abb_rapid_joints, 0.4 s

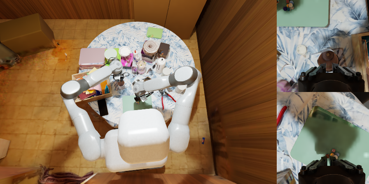R joints 49 69 -108 109 -18 27 -43, 356 -61 110, -1 -1 -100, -45 89 0, 9. L joints -34 -67 86 -76 10 -36 61, 542 97 145, 0 0 -100, -1 100 0, 18. Camera 19 -28 1360, 32 -2 -95, -10 -99 -1
T_ROB_R: MoveAbsJ [48.7,69.5,-107.6,108.9,-17.8,27.1,-42.6], vmax, fine, tool0;
T_ROB_R: g_MoveTo 8.9;
T_ROB_L: MoveAbsJ [-33.8,-66.9,86.1,-76.1,10.2,-36.3,61.1], vmax, fine, tool0;
T_ROB_L: g_MoveTo 17.8;

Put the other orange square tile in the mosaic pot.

T_ROB_R: MoveAbsJ [49.9,68.6,-107.6,108.3,-17.6,28.7,-42.4], vmax, fine, tool0;
T_ROB_R: g_MoveTo 3.6;
T_ROB_L: MoveAbsJ [-33.8,-67.0,86.3,-76.2,10.1,-36.1,60.9], vmax, fine, tool0;
T_ROB_L: g_MoveTo 17.4;
